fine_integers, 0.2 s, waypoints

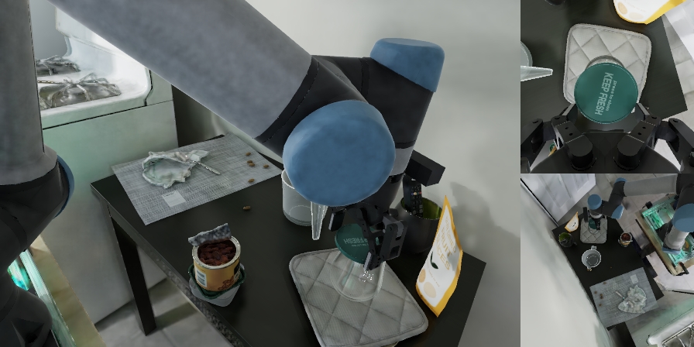R 460 -294 156, 0 0 -100, -37 -93 0, 82. Camera 100 -421 503, 61 58 -54, 71 -71 5
46023,-29405,15595,30865,-5838,-37,8161

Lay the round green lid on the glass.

47377,-29865,13804,30852,-5839,6,7300
